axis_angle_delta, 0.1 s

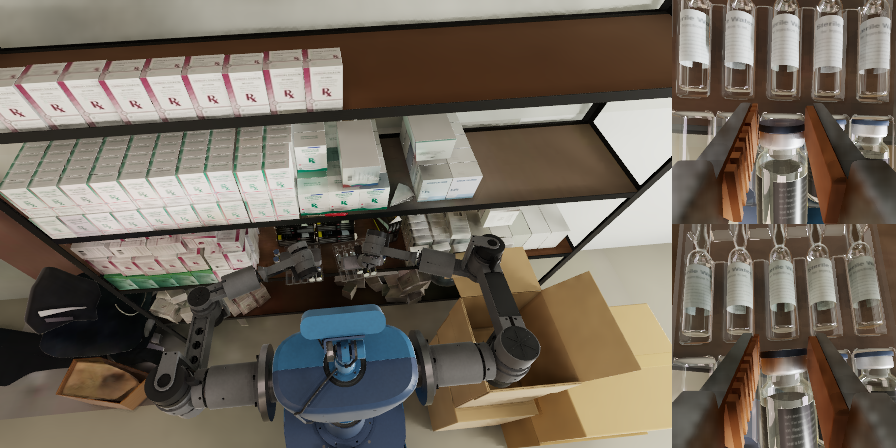R 458 -95 74, 47 5 -88, 8 -100 -2, 20. L 462 111 76, 31 3 -95, 5 -100 -1, 19. Camera -175 25 1278, 56 -4 -83, -9 -100 -1

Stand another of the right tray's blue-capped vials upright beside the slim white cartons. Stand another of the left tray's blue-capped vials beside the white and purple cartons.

right position: 0.0 -0.3 0.4; rotation: 0.09 -0.99 -0.14 3.1; gripper: 1.5
left position: 0.1 0.3 0.4; rotation: -0.08 -0.99 -0.15 2.8; gripper: 1.5
